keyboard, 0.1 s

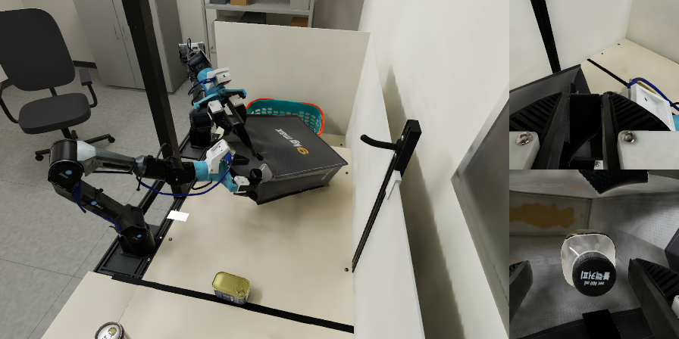R -11 635 705, 86 34 38, 40 1 -91, 86. L -54 478 733, 49 40 -77, -85 0 -53, 25. Camera 825, 0 67 75, 100 0 0

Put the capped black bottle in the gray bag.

L> x25
